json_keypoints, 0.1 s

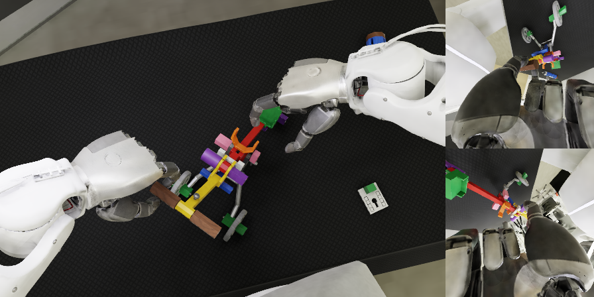R 432 -85 211, -29 40 -87, -81 -59 0, 62, tips -51 -62 199, -49 -136 200, -20 -77 100, 0 -78 94, 18 -84 82. L 363 130 277, -14 -25 -96, 72 -69 7, 16, tips -41 84 191, -41 109 192, -22 77 101, -3 78 96, 16 84 85. Camera 239 62 940, 25 -6 -97, -24 -97 0
{"right": {"points": [466.9, -133.1, 315.5, 465.0, -60.6, 211.5, 398.9, -108.6, 211.3], "thumb": [-51.3, -62.2, 199.3], "index": [-48.8, -136.0, 200.1], "middle": [-20.2, -77.0, 100.2], "ring": [-0.4, -78.4, 94.4], "little": [17.6, -84.4, 81.9]}, "left": {"points": [380.0, 159.1, 392.5, 376.2, 117.1, 278.7, 350.1, 141.9, 276.1], "thumb": [-41.1, 83.7, 191.2], "index": [-40.6, 109.0, 192.0], "middle": [-22.1, 76.9, 101.4], "ring": [-3.4, 78.3, 96.2], "little": [16.0, 83.7, 84.9]}}

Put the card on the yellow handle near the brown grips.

{"right": {"points": [463.1, -156.9, 322.4, 467.2, -83.9, 218.5, 397.4, -129.7, 217.1], "thumb": [-51.2, -62.4, 199.3], "index": [-48.5, -135.2, 200.0], "ring": [-0.5, -78.4, 94.3], "little": [17.7, -84.3, 82.0]}, "left": {"points": [380.1, 159.1, 392.5, 370.4, 122.5, 278.1, 356.0, 136.3, 276.7], "thumb": [-41.2, 83.4, 191.3], "index": [-40.6, 108.9, 192.0], "ring": [-3.5, 78.4, 96.0]}}
